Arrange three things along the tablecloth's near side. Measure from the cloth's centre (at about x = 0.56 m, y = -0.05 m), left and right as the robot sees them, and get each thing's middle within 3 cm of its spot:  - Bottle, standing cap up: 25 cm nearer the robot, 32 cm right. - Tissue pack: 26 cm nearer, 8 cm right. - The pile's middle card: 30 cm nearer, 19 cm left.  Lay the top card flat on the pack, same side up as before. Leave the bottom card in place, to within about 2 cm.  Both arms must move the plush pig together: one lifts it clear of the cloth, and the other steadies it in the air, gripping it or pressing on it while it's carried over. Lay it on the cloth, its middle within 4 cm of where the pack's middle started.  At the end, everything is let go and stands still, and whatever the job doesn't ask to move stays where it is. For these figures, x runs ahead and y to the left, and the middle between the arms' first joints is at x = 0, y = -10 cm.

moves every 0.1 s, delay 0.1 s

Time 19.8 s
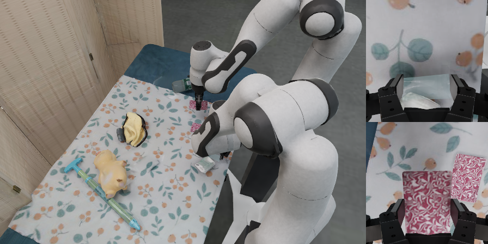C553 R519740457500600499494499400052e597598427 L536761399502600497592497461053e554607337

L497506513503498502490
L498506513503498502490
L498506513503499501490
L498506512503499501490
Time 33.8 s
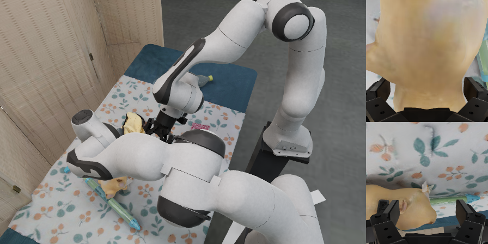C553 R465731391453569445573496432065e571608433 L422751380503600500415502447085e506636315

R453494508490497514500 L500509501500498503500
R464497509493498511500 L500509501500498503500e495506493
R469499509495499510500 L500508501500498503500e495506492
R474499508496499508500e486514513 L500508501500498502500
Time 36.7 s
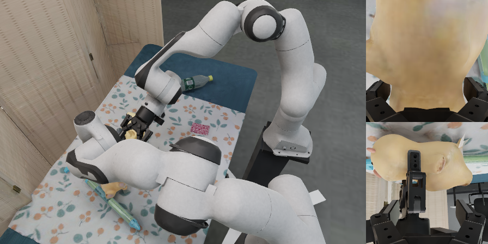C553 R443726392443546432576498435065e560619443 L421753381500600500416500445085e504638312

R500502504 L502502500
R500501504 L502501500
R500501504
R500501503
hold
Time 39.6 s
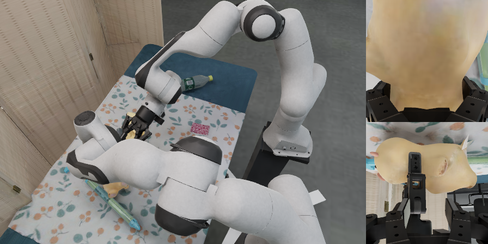C553 R443727393443545432576499435042e560619444 L421751380500600501423500437074e505637312

L497470493499474499490
L499471493498473499490
L500471494498473498490
R495505494 L502477496498481498490
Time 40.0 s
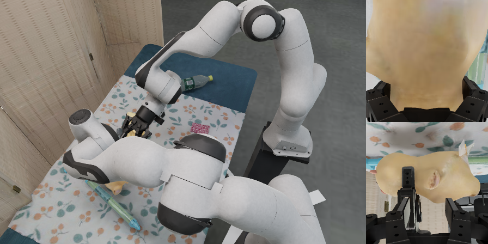C553 R443727393443545432576499435042e559620444 L419746378499600502442501418074e506634312

R490508489 L503481499498489498490
R487511485 L504486501498495498490
R488510487 L504489501498498498490
R488510487 L504489502
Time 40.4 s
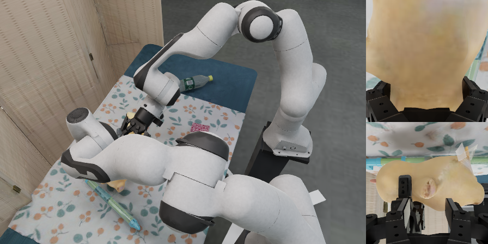C553 R441729391443545431577499436042e557622444 L418744377499600501450501414073e507633312

R489509489 L504489502
R489508491 L503489502
R490507491 L503489502
R491506492 L503489502
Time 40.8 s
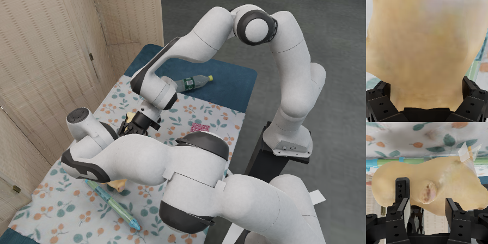C553 R438731388443545431577499436042e555625444 L419744377499600501450500414073e507633312

R491506492 L503488502
R491506492 L503488502
R492505493 L504489503
R493504495 L504490504
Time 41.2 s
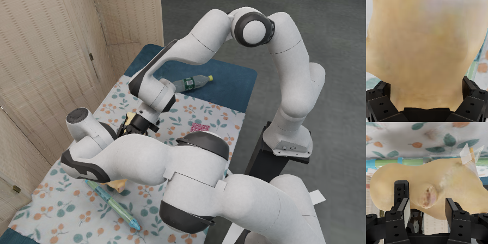C553 R437732386443545431577499436042e553626444 L418743377499600501450500413073e508632312

R494503497 L504491504
R495501499 L503492503
R496501499 L502492502
R496500499 L502492502
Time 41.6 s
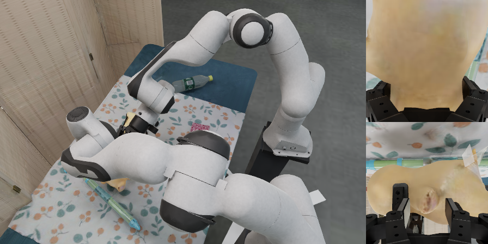C553 R437733385443545431577499436042e552627444 L419743377499600500450500413073e508632312

R496500499 L502493502
R497500499 L501494502
R498500499 L500494502
R498501499 L500495502
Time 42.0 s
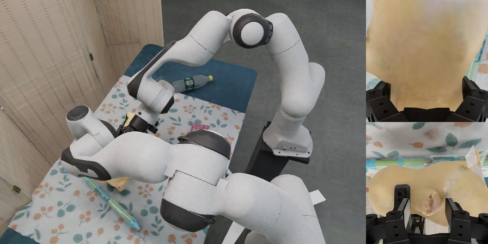C553 R436733386443545431577499436042e552627444 L420742377500600500450500413073e508632312

R498501499 L500495502
R498501499 L500495502
R498501499 L500495502
R498500499 L499495502
R498500498 L499496502
L499498502
L499499502
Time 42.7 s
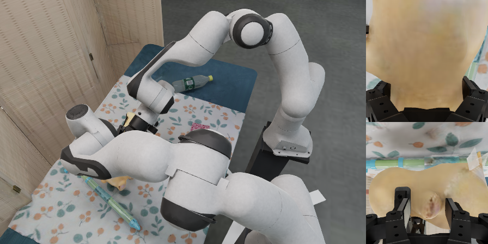C553 R436733385443545432576499435042e552627444 L420741377500600499450500413073e508631313

L499500502
L499500502
L499500502
L499500502
hold
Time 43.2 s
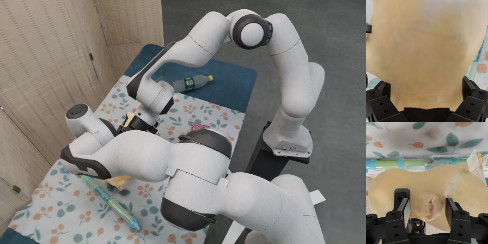C553 R436733385443545432576499435042e552627443 L419741377500600499450500413073e508631313

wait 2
L500502501
L500502501
R501499500500500500475 L500502501
R501499500500500500475 L500502501
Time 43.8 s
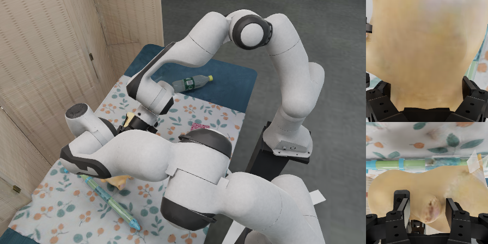C553 R436733385442546432576499435039e551627443 L419740378500600499451500413073e508631313

R501499500500500500478 L500502501
R500499502500500500487 L502502502
R500499503500501500490 L502502502
R500499503500501500490 L502502502
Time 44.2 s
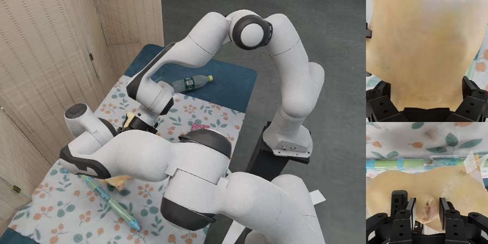C553 R436733384443545432576499435026e551627443 L419740377500600499450499413073e508631313

R500499503500501500490 L502502502
R500499503 L502502502
R500498503 L502502502
R500498503 L502501501
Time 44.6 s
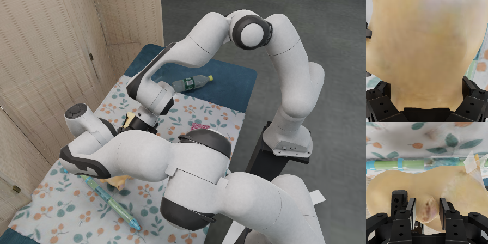C553 R436734385442546432576499435026e552627443 L419741378500600499450500413073e508631313

R499497502 L502501501
R513497509500497500490 L516500506500497500490
R526497515500494501490 L530500510500494500490
R530497517500493501490 L534500511500493500490
R538496519499490501490 L543498512500490501490
R543494518499489501490 L548496510499489501490
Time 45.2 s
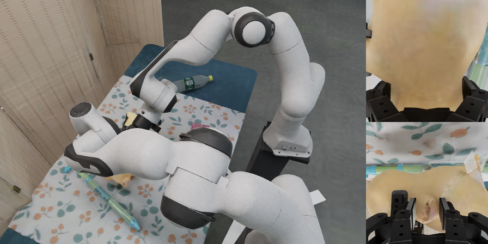C553 R442735390445547431578499437026e555625445 L425742382502600500452501412073e509630314

R539492513499489501490 L544495505499489502490
R542492513499489501490 L548494505499489502490
R545492513499488501490 L550494505499488502490
R540492510499489500490 L545494503499489502490
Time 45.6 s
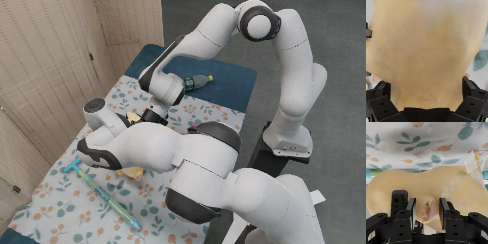C553 R452735395450546427583500444026e560621447 L436742386502600501460501408073e513626315

R539497510499489500490 L545500503499489502490
R536501509499490500490 L541504502499490502490
R530503507499491500490 L535506500499491502490
R522508503499493500490 L526510498499493503490
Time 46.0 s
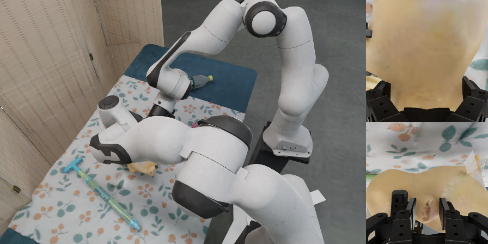C553 R461736399456547423587500450026e563618448 L446744389503600500467501406073e517622316

R514510500499495501490 L518512496499495503490
R509511498499496501490 L512513494499496503490
R505508497498497501490 L508510493499497503490
R502508496498497501490 L505510493499497503490
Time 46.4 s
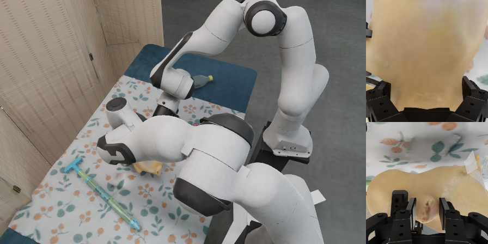C553 R465739400458547423588500452026e564618449 L450747390503600501469502405073e517622317

R500508497498497501490 L503510494499498503490
R499510497498498501490 L502512495499498504490
R499511498498498501490 L501513495499498504490
R498512498498498501490 L500514496499498504490
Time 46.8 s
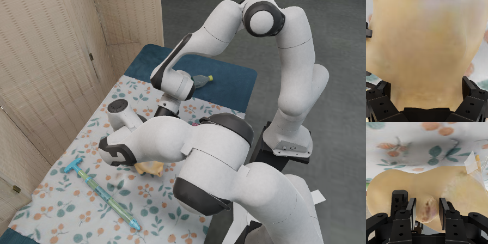C553 R466741400458547422588500452026e563619450 L451749390504600500470501405073e517622317

R497511498 L499513496500498504490
R496508498 L498510496500498504490
R495505497 L497508495500499504490
R495503497 L497505495500499504490
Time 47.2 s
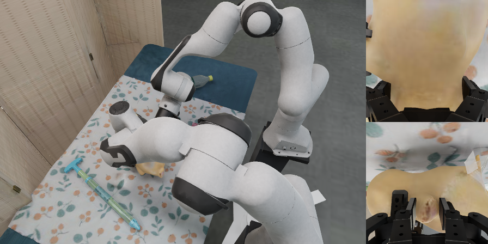C553 R466743400458547422588500453026e562621451 L451751390504600500470501405073e516623318

R495502497 L497504495500499504490
R495502498 L497504496500499504490
R495502497 L497504496500499504490
R496502498 L498504496499499504490
R496502498 L498504496499499504490
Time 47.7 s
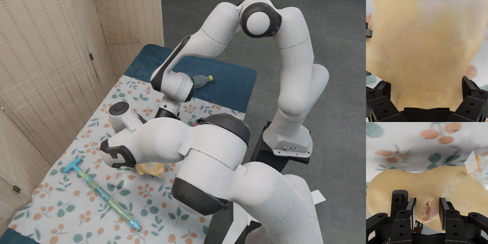C553 R466743400458546422588500453026e561621452 L451751389504600500470501405073e516623318

R497501498 L498504497500499504490
R497501498 L498504497500499504490
R497501498 L498503497500499504490
R497501498 L498503497500499504490
R497501498 L499504497500499504490
R497501498 L499504497500499504490
R498501499 L499503497499499503490
R498500499 L500503497499499503490
L500502498499500503490
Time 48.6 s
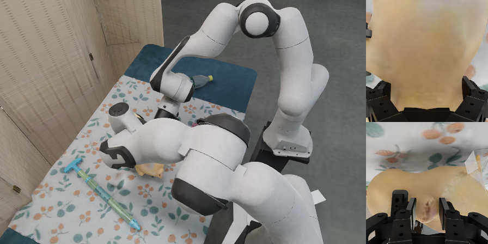C553 R465744400459546421589500454026e561622452 L450752389503600500471501404073e516623318

L500502499499500503490
L500501499500500503490
L500501499500500503490
L500501499500500503490
L500501499500500503490
L500501499500500503490
L501502499500500503490
L502502499
